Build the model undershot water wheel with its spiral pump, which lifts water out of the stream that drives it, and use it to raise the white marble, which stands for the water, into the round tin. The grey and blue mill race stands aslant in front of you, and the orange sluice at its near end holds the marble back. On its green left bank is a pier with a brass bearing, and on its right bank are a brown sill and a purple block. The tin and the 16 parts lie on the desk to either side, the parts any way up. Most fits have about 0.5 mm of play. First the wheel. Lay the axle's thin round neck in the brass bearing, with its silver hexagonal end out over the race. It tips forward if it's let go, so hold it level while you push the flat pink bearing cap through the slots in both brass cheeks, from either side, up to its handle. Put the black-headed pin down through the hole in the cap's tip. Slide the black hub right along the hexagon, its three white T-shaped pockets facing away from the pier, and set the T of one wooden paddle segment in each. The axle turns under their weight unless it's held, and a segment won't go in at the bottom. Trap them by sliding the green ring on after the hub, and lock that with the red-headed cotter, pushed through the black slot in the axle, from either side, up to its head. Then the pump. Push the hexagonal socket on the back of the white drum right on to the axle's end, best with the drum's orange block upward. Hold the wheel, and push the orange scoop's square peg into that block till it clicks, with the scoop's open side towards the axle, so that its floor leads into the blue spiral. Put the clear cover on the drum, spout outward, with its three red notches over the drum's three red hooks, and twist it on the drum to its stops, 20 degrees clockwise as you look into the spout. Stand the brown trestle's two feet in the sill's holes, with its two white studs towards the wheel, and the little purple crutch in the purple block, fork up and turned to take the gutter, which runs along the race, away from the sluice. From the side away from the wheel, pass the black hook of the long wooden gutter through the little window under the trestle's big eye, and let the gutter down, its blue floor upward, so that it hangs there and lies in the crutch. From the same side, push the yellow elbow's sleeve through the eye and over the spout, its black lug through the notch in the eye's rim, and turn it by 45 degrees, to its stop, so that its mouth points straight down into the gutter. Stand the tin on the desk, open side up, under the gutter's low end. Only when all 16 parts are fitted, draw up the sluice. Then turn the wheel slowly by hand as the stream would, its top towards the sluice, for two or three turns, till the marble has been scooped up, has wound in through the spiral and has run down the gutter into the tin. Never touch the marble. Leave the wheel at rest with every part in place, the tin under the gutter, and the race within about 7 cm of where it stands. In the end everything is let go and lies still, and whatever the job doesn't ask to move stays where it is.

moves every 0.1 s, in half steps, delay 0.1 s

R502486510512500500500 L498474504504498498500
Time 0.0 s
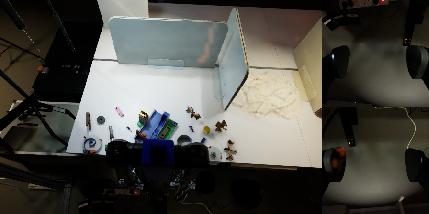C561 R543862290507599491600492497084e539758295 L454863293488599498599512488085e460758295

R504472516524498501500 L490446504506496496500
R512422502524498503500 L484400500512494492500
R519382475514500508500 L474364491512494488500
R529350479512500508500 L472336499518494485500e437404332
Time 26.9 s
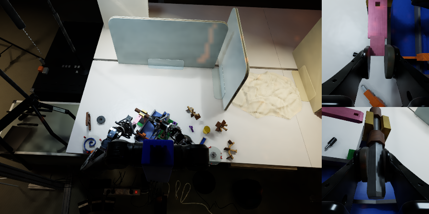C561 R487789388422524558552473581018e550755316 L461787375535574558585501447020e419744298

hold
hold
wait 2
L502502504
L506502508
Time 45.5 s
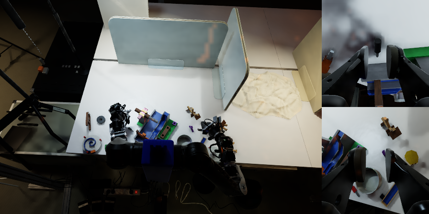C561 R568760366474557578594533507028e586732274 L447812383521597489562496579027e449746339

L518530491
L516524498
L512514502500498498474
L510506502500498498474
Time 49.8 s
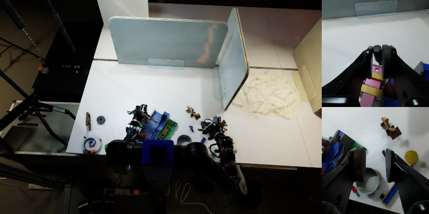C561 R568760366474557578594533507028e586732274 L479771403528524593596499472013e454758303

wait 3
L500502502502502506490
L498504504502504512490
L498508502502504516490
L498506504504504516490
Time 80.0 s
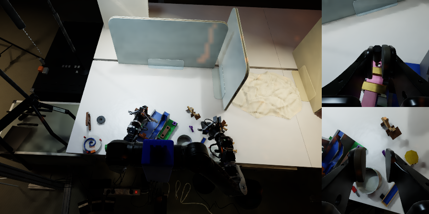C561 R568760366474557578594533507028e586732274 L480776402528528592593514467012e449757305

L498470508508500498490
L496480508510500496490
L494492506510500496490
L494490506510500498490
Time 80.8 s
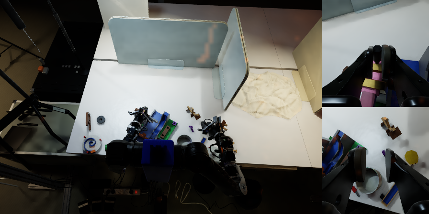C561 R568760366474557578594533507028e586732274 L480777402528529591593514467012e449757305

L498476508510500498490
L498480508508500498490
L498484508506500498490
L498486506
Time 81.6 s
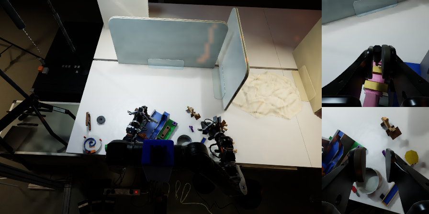C561 R568760366474557578594533507028e586732274 L479775402528526592593514467012e448757305

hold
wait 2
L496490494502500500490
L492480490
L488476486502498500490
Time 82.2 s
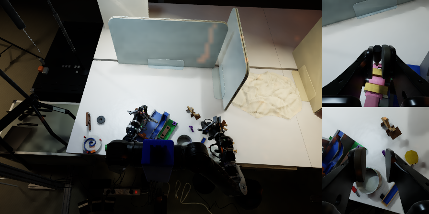C561 R568760366474557578594533507028e586732274 L479773403529525593593514467012e448757304

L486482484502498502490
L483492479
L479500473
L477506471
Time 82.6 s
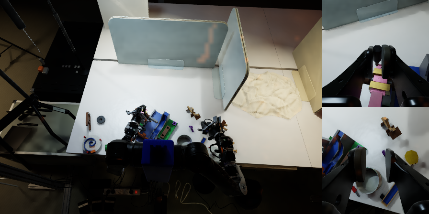C561 R568760366474557578594533507028e586732274 L477769399528523593594515468012e446757301

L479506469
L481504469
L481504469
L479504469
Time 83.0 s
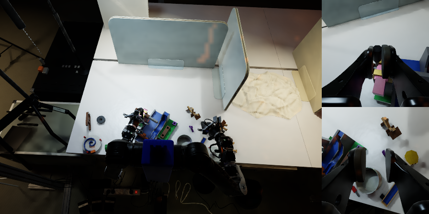C561 R568760366474557578594533507028e586732274 L474770395528523593594515469012e443756296

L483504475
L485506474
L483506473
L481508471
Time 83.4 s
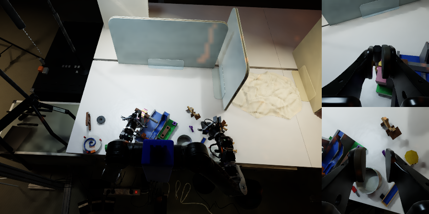C561 R568760366474557578594533507028e586732274 L470770390527523593594515469012e440754291

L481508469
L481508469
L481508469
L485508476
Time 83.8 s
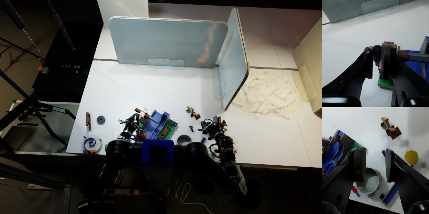C561 R568760366474557578594533507028e586732274 L467771386527523593594515469012e438753287

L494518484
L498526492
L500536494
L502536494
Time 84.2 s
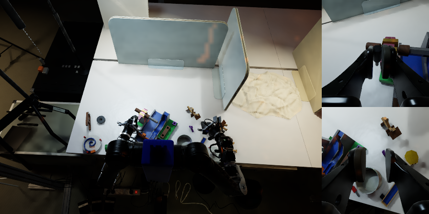C561 R568760366474557578594533507028e586732274 L465774384527523594594516469012e438752285

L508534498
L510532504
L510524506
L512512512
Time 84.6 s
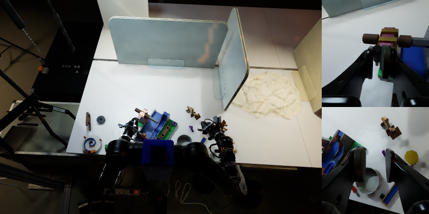C561 R568760366474557578594533507028e586732274 L466780384527524593594515469012e439753286

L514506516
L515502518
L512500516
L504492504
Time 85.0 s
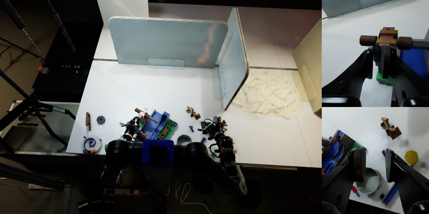C561 R568760366474557578594533507028e586732274 L467781386527524593594515469012e440754288

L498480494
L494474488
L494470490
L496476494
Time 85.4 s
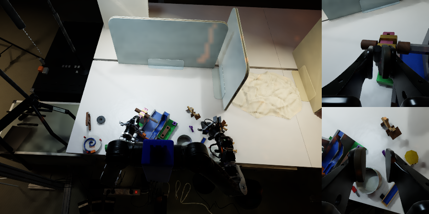C561 R568760366474557578594533507028e586732274 L467776386527523593594515469012e440753288

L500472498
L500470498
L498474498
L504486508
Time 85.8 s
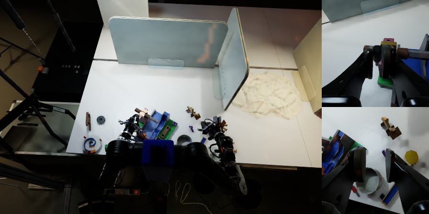C561 R568760366474557578594533507028e586732274 L468771386528523593594515469012e439753287

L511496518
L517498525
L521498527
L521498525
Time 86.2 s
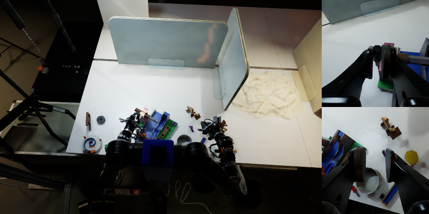C561 R568760366474557578594533507028e586732274 L470770389528524593594515468012e440754291

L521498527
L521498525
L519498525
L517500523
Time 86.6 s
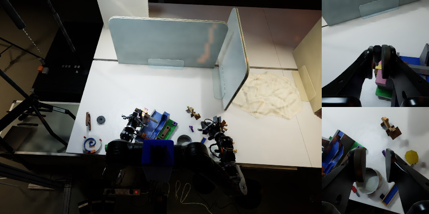C561 R568760366474557578594533507028e586732274 L473769394528523593594515468012e442756295

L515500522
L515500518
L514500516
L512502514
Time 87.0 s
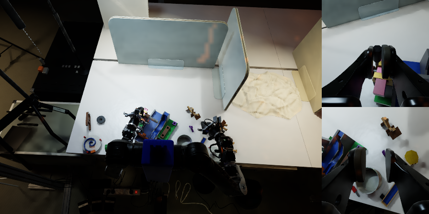C561 R568760366474557578594533507028e586732274 L475769397528523593594515468012e444756299

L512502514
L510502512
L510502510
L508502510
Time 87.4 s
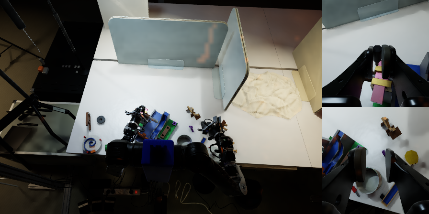C561 R568760366474557578594533507028e586732274 L477769400528523593594515468012e446757301

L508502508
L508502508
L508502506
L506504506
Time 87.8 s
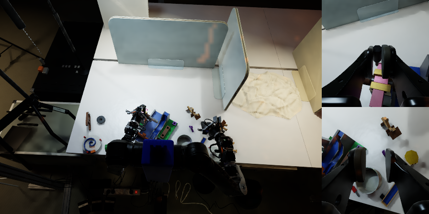C561 R568760366474557578594533507028e586732274 L478769401528523593594515468012e446757303

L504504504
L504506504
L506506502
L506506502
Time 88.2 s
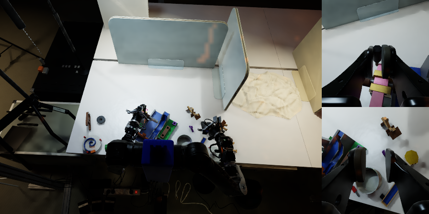C561 R568760366474557578594533507028e586732274 L478770402527524593594515468012e447757304

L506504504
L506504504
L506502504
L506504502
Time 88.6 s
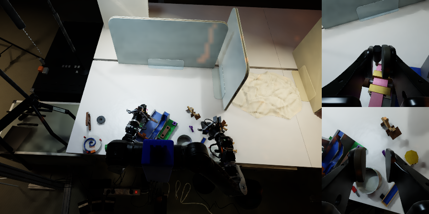C561 R568760366474557578594533507028e586732274 L478771403528524593594515468012e447757304

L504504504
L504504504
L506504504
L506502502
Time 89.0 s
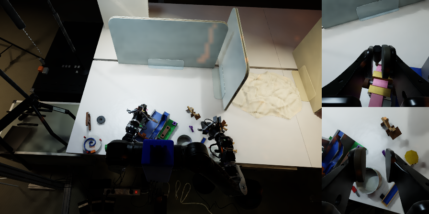C561 R568760366474557578594533507028e586732274 L479771403527524593594515469012e448757305

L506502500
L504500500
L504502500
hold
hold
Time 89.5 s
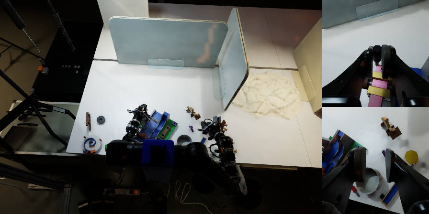C561 R568760366474557578594533507028e586732274 L479772403528524593594515468012e448757305

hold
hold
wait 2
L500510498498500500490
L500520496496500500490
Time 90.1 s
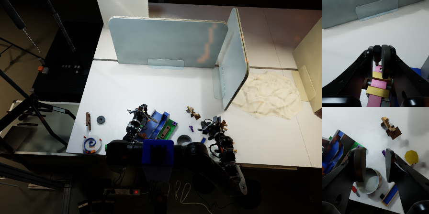C561 R568760366474557578594533507028e586732274 L479772403528524593594515468012e448757305

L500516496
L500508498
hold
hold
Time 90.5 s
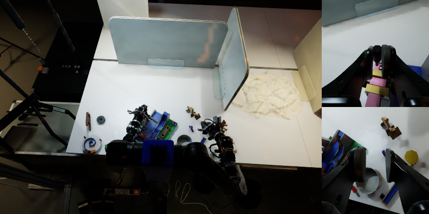C561 R568760366474557578594533507028e586732274 L479774403527525593594515468012e448757305

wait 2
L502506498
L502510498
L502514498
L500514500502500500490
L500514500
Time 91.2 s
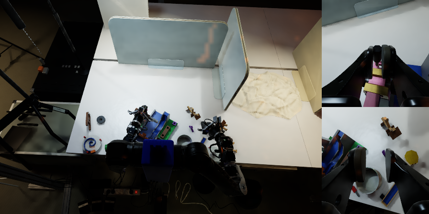C561 R568760366474557578594533507028e586732274 L480776403528524593594515468012e449757305

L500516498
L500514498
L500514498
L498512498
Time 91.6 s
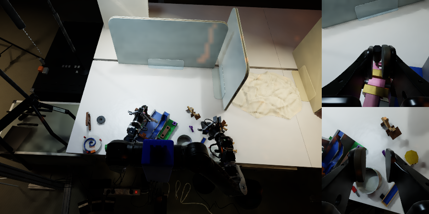C561 R568760366474557578594533507028e586732274 L480776404528522594594515469012e449757305

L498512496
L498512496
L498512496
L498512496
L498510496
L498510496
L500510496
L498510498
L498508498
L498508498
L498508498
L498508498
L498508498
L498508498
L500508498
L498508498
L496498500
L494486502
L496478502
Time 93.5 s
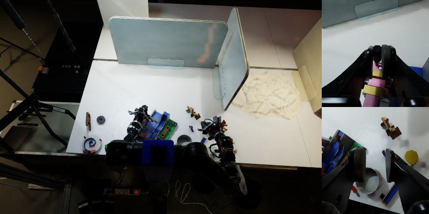C561 R568760366474557578594533507028e586732274 L480776404528523593594515469012e449757305

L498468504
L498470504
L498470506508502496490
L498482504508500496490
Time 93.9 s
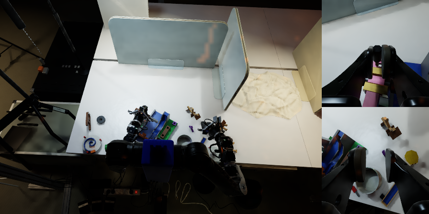C561 R568760366474557578594533507028e586732274 L480776403527528592593515468012e449757305

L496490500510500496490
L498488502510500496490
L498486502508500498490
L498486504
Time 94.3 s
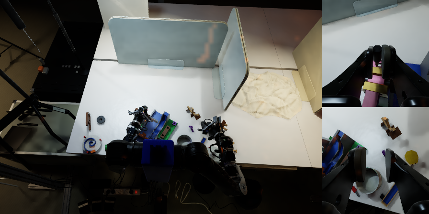C561 R568760366474557578594533507028e586732274 L480776403528526592594514468012e449757305

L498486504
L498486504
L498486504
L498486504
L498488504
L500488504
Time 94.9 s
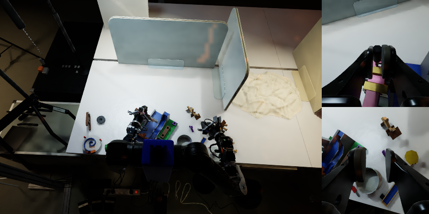C561 R568760366474557578594533507028e586732274 L479776403528526593594514468012e448757305

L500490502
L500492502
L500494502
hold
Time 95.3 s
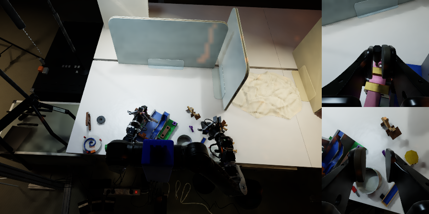C561 R568760366474557578594533507028e586732274 L479775403528525593594514468012e448757305

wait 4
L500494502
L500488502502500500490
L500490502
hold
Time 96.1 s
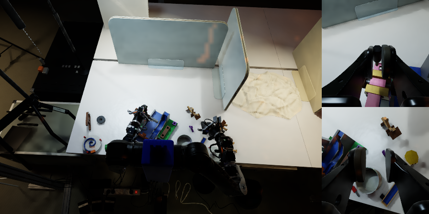C561 R568760366474557578594533507028e586732274 L479773403528523593594514468012e448757305

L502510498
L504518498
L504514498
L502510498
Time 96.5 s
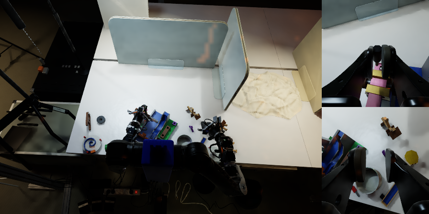C561 R568760366474557578594533507028e586732274 L479774403528523593594515468012e448757305

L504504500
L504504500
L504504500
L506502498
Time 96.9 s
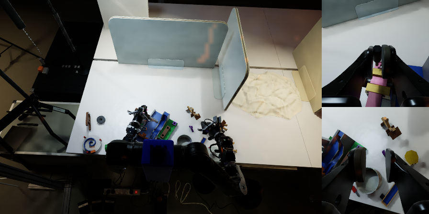C561 R568760366474557578594533507028e586732274 L479775403528523593594515468012e448757305

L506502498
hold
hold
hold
